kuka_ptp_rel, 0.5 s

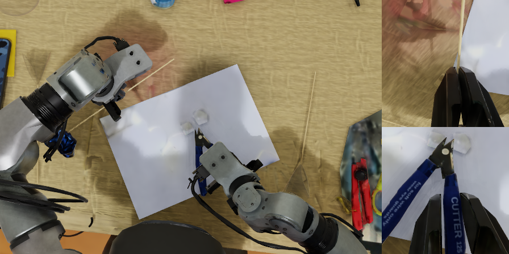R joints -33 -44 31 -44 73 73 -37, 218 -60 48, 51 36 -78, 72 -67 16, 17. L joints -92 55 -72 13 -64 80 -29, 304 147 74, 4 -17 -98, -72 -69 9, 2. Camera 147 15 848, 15 -2 -99, 14 -99 4

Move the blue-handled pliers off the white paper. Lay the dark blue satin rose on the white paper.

R: PTP_REL {A1 4.90, A2 -30.74, A3 11.10, A4 10.92, A5 -37.11, A6 -48.40, A7 62.01}
R: GRIP(0.0)
L: PTP_REL {A1 -10.25, A2 -6.76, A3 -20.83, A4 -8.09, A5 29.47, A6 -32.28, A7 -24.55}
L: GRIP(0.0)
